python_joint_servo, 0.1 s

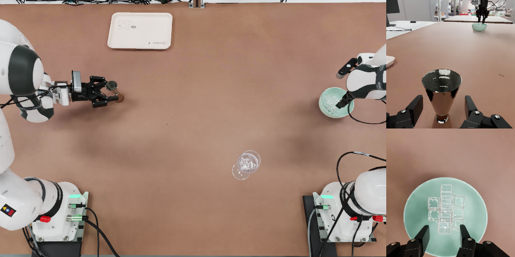R joints 1 -2 -9 -157 -2 154 -49, 384 -585 81, -2 -2 -100, 69 -72 0, 48. L joints -34 34 38 -142 -101 93 165, 443 353 71, 20 -92 -33, -98 -22 1, 64. Camera -78 15 1020, 35 1 -94, 0 -100 -1
right.servo_j([0.009, -0.036, -0.158, -2.744, -0.034, 2.691, -0.862])
right.gripper.move(0.048)
left.servo_j([-0.585, 0.585, 0.671, -2.473, -1.762, 1.615, 2.872])
left.gripper.move(0.064)

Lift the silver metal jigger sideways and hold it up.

right.servo_j([0.017, -0.018, -0.158, -2.744, 0.020, 2.723, -0.885])
right.gripper.move(0.049)
left.servo_j([-0.627, 0.661, 0.709, -2.439, -1.778, 1.562, 2.887])
